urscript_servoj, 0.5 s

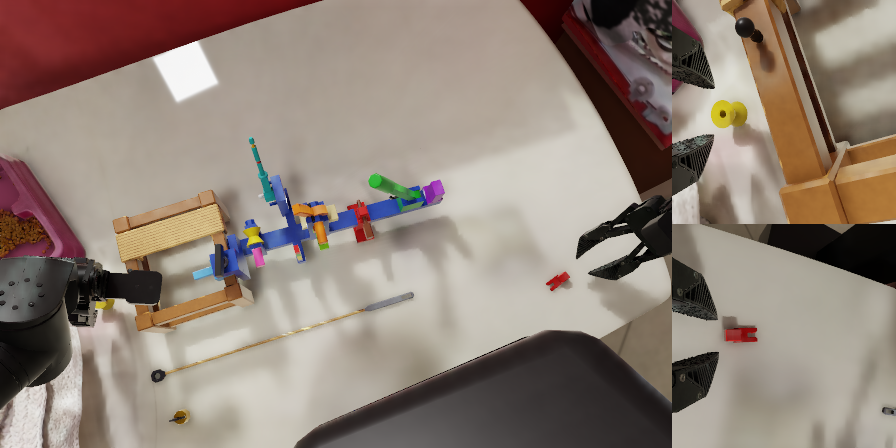R joints 0 -73 45 -62 3 -49 44, 159 -448 55, -14 48 -87, 96 27 -1, 31. L joints -61 62 -102 -98 -23 30 -55, 392 404 59, 9 24 -97, -94 35 0, 45. Camera 168 29 942, 23 -8 -97, -33 -94 0
servoj([0.0041, -1.2822, 0.7933, -1.0885, 0.0485, -0.8516, 0.7711]) # right
rq_move(171) # right
servoj([-1.0568, 1.0856, -1.7725, -1.7056, -0.3961, 0.5216, -0.9587]) # left
rq_move(135) # left

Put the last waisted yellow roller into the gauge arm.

rq_move(170) # right
servoj([-1.0196, 1.0298, -1.7827, -1.5841, -0.3756, 0.4760, -0.8976]) # left
rq_move(131) # left
